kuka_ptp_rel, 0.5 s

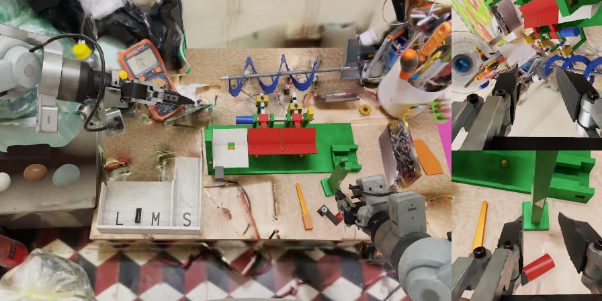R joints 21 55 -129 110 100 44 46, 393 -194 72, 69 16 -71, 22 -97 0, 31. L joints -17 -36 82 -75 79 -26 -45, 504 130 231, 12 -87 -49, 50 48 -72, 35. Camera 103 46 844, 44 1 -90, 1 -100 -1

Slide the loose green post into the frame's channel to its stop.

R: PTP_REL {A1 -2.25, A2 -2.03, A3 3.66, A4 -1.50, A5 -1.38, A6 -3.17, A7 -0.02}
R: GRIP(32.3)
L: GRIP(35.9)
